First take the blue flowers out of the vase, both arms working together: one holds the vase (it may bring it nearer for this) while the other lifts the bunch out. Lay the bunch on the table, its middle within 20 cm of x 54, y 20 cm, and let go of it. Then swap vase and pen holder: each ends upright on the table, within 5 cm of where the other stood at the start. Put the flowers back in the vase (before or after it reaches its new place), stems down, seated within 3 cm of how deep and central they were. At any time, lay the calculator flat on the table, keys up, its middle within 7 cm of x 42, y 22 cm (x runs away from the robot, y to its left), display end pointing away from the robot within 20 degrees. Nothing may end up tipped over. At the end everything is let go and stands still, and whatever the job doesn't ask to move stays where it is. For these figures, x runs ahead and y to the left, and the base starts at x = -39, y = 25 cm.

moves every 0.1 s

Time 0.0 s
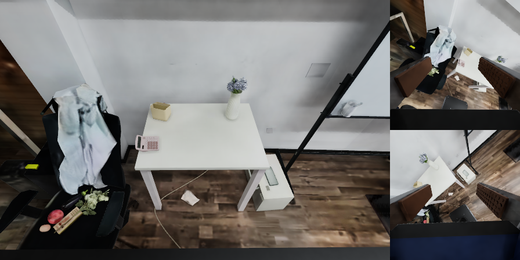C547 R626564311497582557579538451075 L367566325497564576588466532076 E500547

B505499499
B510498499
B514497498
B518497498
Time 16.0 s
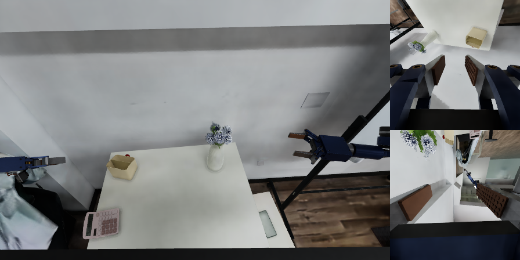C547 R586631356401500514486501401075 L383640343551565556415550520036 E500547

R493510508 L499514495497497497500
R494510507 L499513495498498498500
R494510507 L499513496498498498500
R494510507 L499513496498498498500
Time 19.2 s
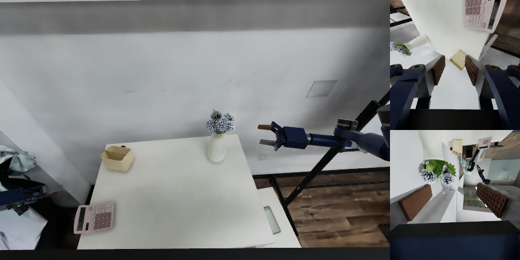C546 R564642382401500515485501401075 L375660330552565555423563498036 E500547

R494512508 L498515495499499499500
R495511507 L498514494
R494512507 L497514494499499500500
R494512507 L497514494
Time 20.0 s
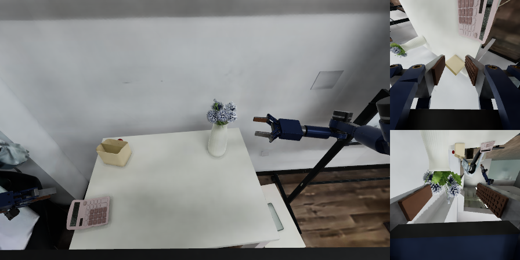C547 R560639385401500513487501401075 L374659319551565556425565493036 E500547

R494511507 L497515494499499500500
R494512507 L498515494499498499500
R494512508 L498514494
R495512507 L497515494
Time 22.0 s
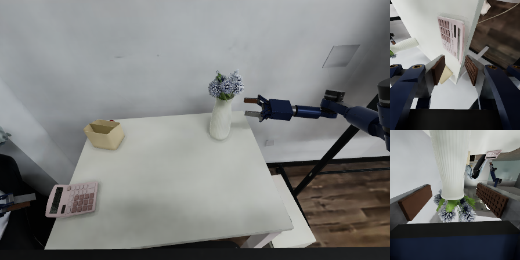C547 R548624398401500514486501401075 L369648309551566555428568485036 E500547

R495503502 L499506497
R495503502 L499506497
R495503502 L499506497500499499500
R496503502 L499506498
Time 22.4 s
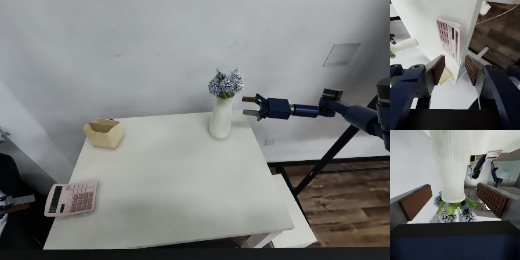C547 R546623399401500514486501401075 L369648308551565556429569485036 E500547

R496501501 L499504498
R496501501 L499504498
R497501501 L499504498
R497501501 L500504498
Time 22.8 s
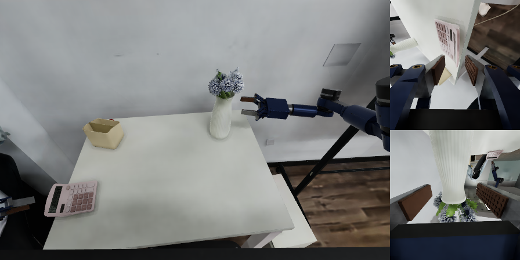C547 R545623399401500514486501401075 L369649307551565556429569485036 E500547

R497501501 L500504499
R497501501 L499503499
R497500500 L499503499
R498501500 L499503499499500500500
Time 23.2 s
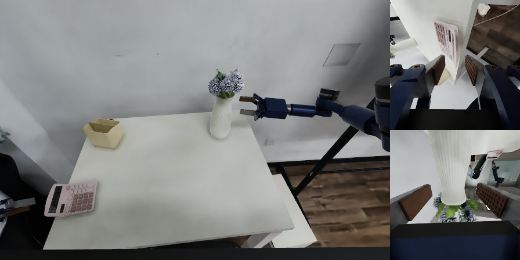C547 R544623400401500514486501401075 L368650307551565556429569484036 E500547

R498501501 L500502499
R498500501 L500502499
L499503499
L499503499
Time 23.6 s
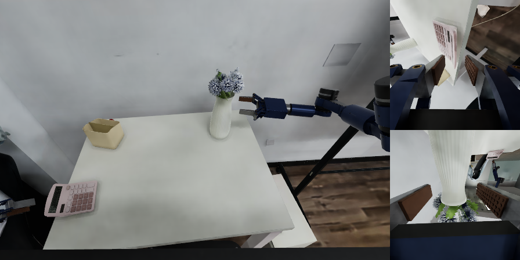C547 R543623400401500514486501401075 L368651307551566555429569484036 E500547

L500502499
L500503499500499499500
L499503499
L499503498
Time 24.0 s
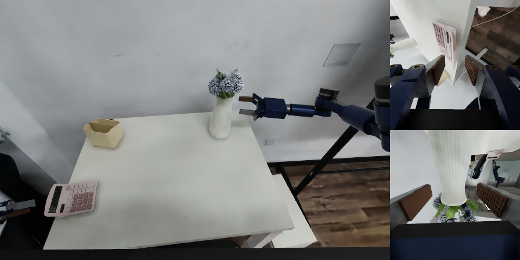C547 R543623400401500514486501401075 L368652306552565556430569484036 E500547

L500502499
hold
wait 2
R494499501
R489498503
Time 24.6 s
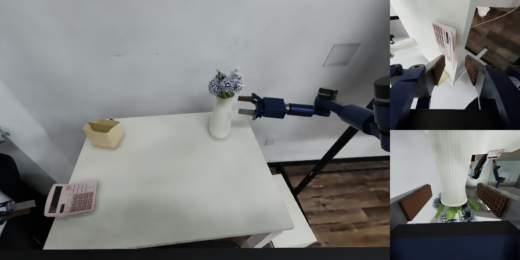C547 R542623400401500515485501401075 L368652306552565556430570484036 E500547

R487498503
R488499502 L503504504
R488500502 L506507508
R488500502 L508507510
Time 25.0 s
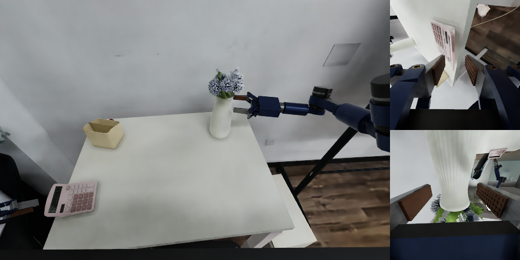C547 R536622401401500515485501401075 L369654308551565556430569483036 E500547

R489500501 L508507510500501500500
R489500502 L508508510
R491500502 L506506508
R491500501 L507507508
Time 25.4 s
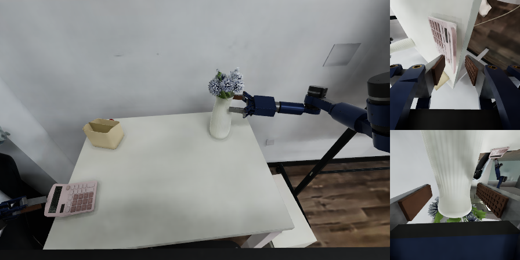C547 R532622402401500515485501401075 L372657311552566555430569484036 E500547

R489501501 L507509508
R489500502 L508509509
R490500501 L508508508
R491501501 L507507507
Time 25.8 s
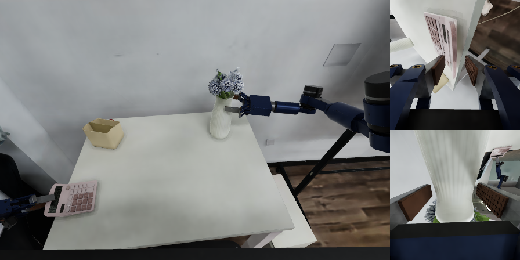C547 R528622403401500515485501401075 L375660315552566555430569484036 E500547

R491501501 L506507506
R494501501 L504505504
R494500501 L502502502500501500493
R493501501 L500502501500501500493
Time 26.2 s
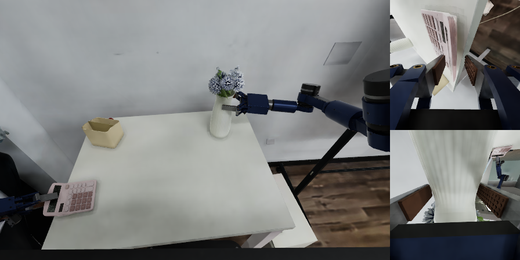C546 R525620406401500515485501401075 L376660319552565555430569484033 E500547

R493500501 L500501500500500500487
R493501501 L500501500500500500487
R495501501 L500500500500500500487
R498501500500500500493 L500500500500500500489
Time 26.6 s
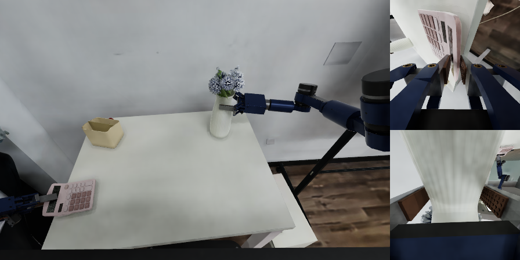C546 R523620406401500515485501401075 L376660319552565555430569484016 E500547

R500500500500500500493 L500501500500500500490
R500500500500500500487 L500501500500500500494
R500501500500500500487 L500501500500500500495
R500501500500500500487 L500501500500500500495
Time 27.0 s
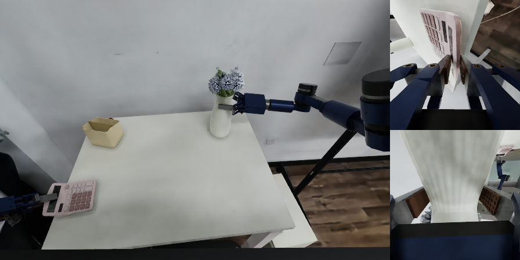C546 R523620406401500515485501401069 L377660319552565555430570484015 E500547

R500501500500500500493
R500501500500500500493
R500500500500500500493 L500498500
L500496500
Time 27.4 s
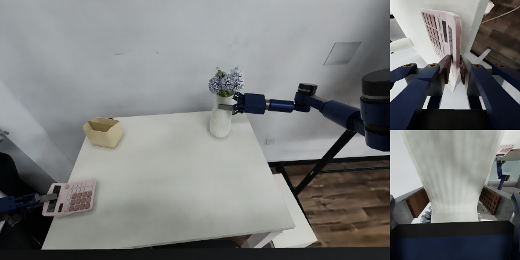C546 R523620406401500515485501401069 L377660319552565555430570484015 E500547

L500497500
R500495500 L500493500
R500489500 L500488500
R500488500 L499487500
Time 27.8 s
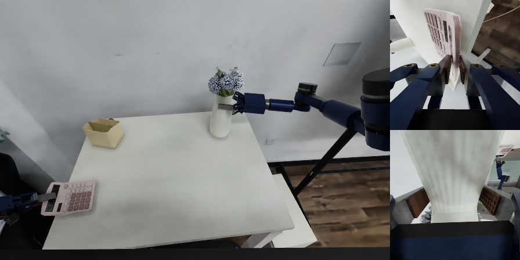C546 R523620406401500515485500401069 L376658319552566555430569484014 E500547

R500491500 L501491500
R500497500 L500498500
hold
hold
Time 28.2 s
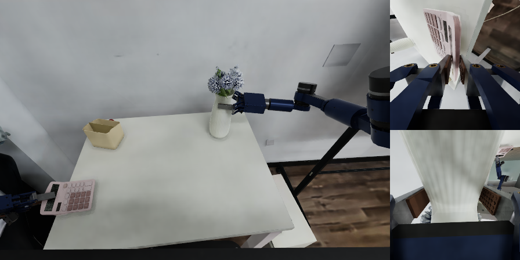C547 R522620403401500514486500401069 L376657316552566555429569484014 E500547

R501498500
R502498500
R503500503
R502500501
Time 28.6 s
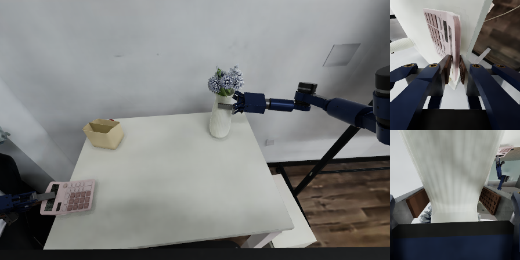C547 R522619403401500514486500401069 L376657316552566555429569484014 E500547

R501499501
R501499501
hold
hold
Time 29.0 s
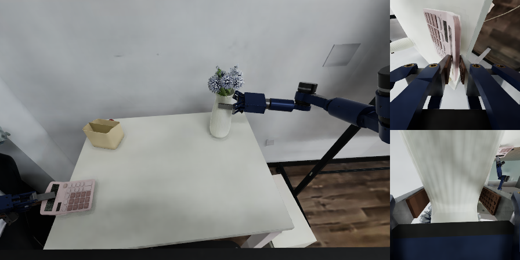C547 R523619403401500515485500401069 L376657316552566555429569484014 E500547

hold
hold
R503499495 L504495501500502500490
R507499490 L509491502500504500490
R507499487500501500490 L510490503500505500490
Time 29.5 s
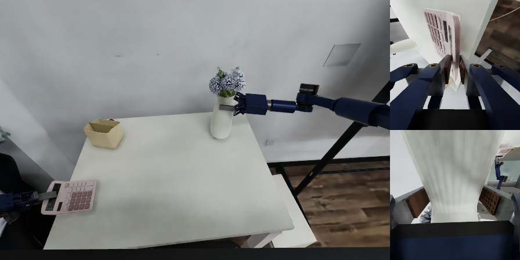C547 R524619400401500515485501401069 L379656316554566553429569487014 E500547

R510499490 L510490503501505500490
R511499489 L510489504501505500490
R510499489 L510490503500505500490
R508500489 L509490503500505501490
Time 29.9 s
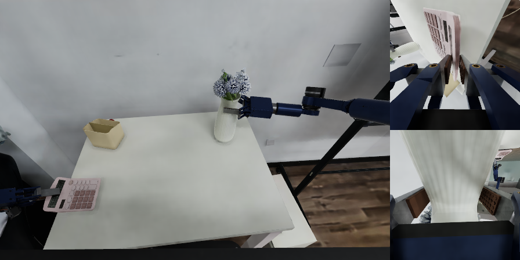C547 R527619396401500516484501401069 L383652318558566549428569492014 E500547

R508500489499501500490 L510491503500505500490
R509499489 L511491504500506500490
R510499489500501500490 L511491504500506500490
R509500489 L511490504501506500490
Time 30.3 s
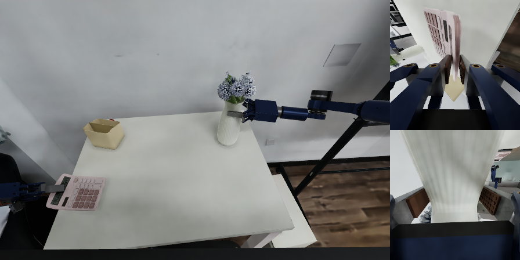C547 R531619391401500517483501401069 L388648319562565543428569498014 E500547

R508500489500501500490 L511490503501506500490
R508499489 L510491504500505500490
R509499489 L510491504500505500490
R509500489500501500490 L511491504501506500490
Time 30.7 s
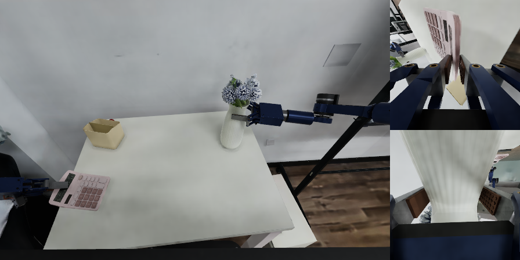C547 R534619386402500518482501402069 L393645320566565538428570504014 E500547

R508500489 L512492504501506500490
R508499489 L512492504500506500490
R509499489500501500490 L512492503500506500490
R509500488 L512492504501506501490
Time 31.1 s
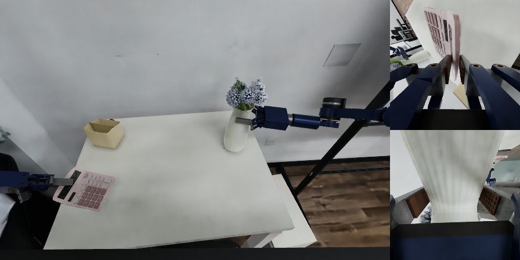C547 R538619382402500519481501402069 L398642321568566532429569510014 E500547

R508500489500501500490 L512492504501506500490
R508500489 L512493504501506500490
R508499489499501500490 L512494504500506500490
R509499489 L513493504500506500490
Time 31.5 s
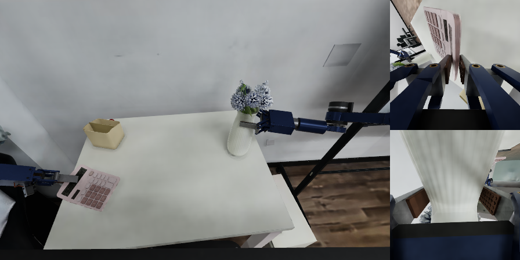C547 R540619377402500520480500402069 L402639322571566527430569516014 E500547

R509500488500501500490 L513493504501507500490
R509500488 L513494504501507500490
R508500489 L512494504500506500490
R508500490500501500490 L513494504500506500490
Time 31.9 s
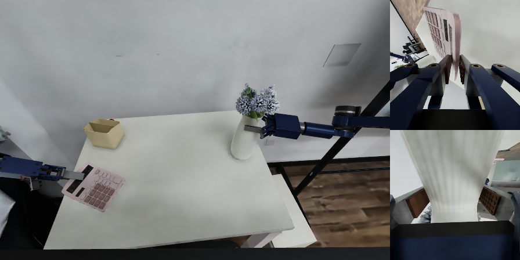C547 R544619372402500521479501402069 L408637324573566519432569523014 E500547

R508500489 L514495505501507500490
R508499488 L514495504501507500490
R507501490500501500490 L514496504501507500490
R506504492 L513496504500507500490
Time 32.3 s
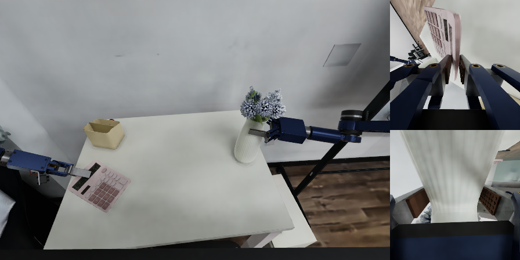C547 R547620368403500523477501403069 L413636325574566512434569530014 E500547

R503506495 L514496504500507500490
R501506498 L514497505501507500490
R501506499 L514497504501507499490
R501506499 L514497504500506499490
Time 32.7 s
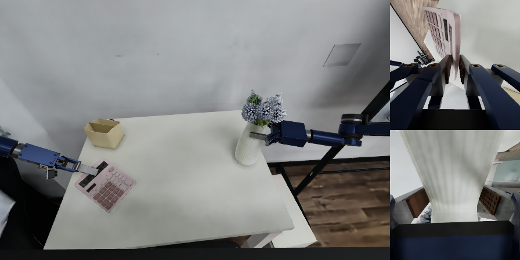C547 R548622367403500523477501403069 L419635327576565504438569537014 E500547

R500504499 L514499504500506500490
L515499504500507500490
L514499504500507500490
L514499504501507500490
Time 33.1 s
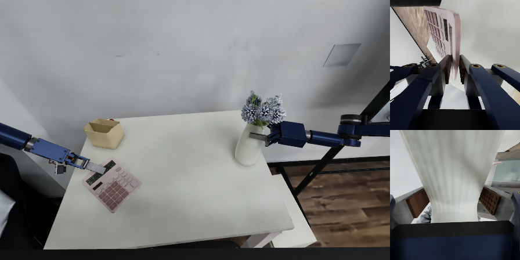C547 R548622367403500522478501403069 L425635328575566497442569543014 E500547

L514499504501507500490
L514500504500507500490
L514501504500507500490
L514502503500506500490
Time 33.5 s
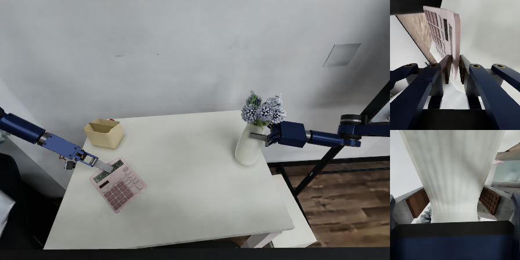C547 R548622367403500522478501403069 L429635330575566490446569548014 E500547

L514502503500506500490
L514501503500507500490
L514502504500507500490
L514503504500507500490
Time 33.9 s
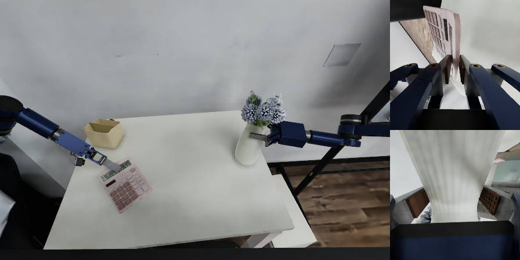C547 R548622367403500522478501403069 L435636331573566483451569553013 E500547

L514504503500506500490
L514503503500506499490
L514504503500507499490
L513504504500507500490
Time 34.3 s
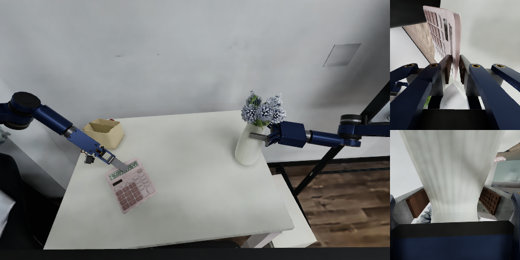C547 R548622367403500522478501403069 L441639333571565475457569558013 E500547

L513504503500506500490
L513505503501506500490
L513506503501506500490
L513505503500506500490
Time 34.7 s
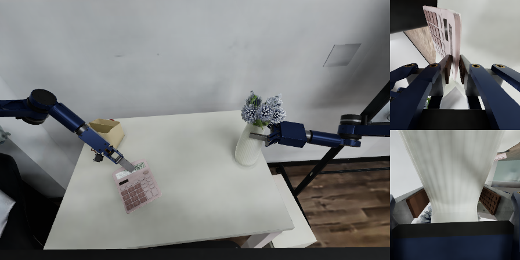C547 R548622367403500522478501403069 L446641334568566469462569562013 E500547

L513505503500506500490
L513505503500506500490
L512506503500506500490
L512507503500506500490
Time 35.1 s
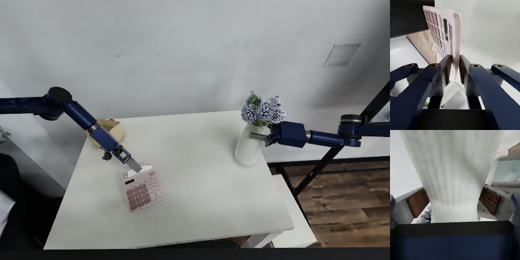C547 R548622367403500522478501403069 L451644335565566463468569565013 E500547

L512507503500506500490
L513507502500506500490
L513507502500506500490
L512507503500505500490
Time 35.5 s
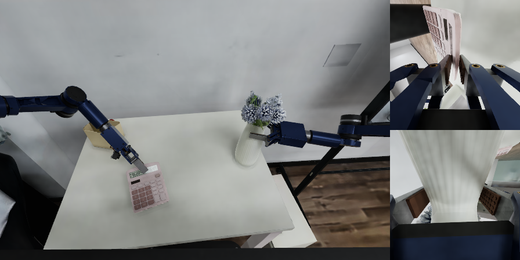C547 R548622367403499522478501403069 L456647336562566457473569568013 E500547

L511507503500505500490
L511508502500505500490
L512509502500505500490
L511508502500505500490
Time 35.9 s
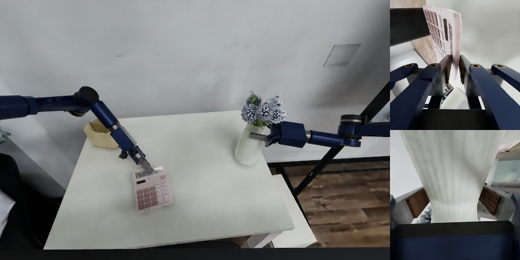C547 R548622367403499522478501403069 L459651337559566453478569569013 E500547

L511508502500506500490
L511509502500506500490
L511509504500505500490
L511508502500504500490
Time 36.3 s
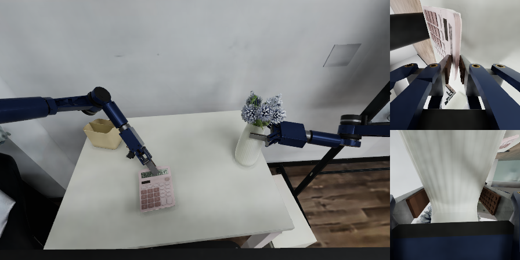C547 R548622367403499522478501403069 L464655339554566448484569571014 E500547

L509510501500503500490
L507511500500503499490
L505510501
L502509500
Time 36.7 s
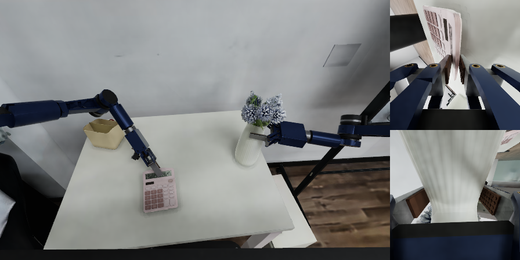C547 R548622367403499522478501403069 L467659339553566447487569572014 E500547

L501508500
L500508500
L500504499500501500526
L500500500500501500526
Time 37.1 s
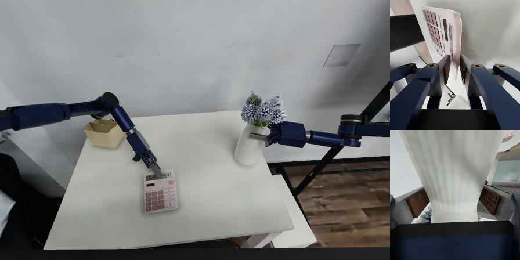C547 R548622367403499522478501403069 L467662339553566446487569571025 E500547

L500500500500500501521
L500500500500500500505
hold
hold
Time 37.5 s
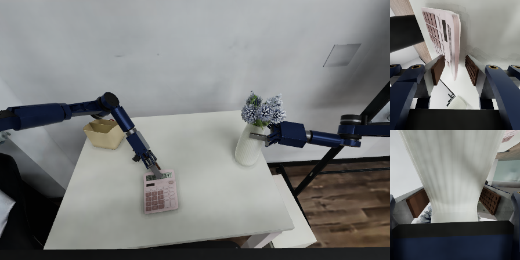C547 R548622367403499522478501403069 L466662339552566446487569571037 E500547

hold
L498496502
L495492505
L494491506
L495493506
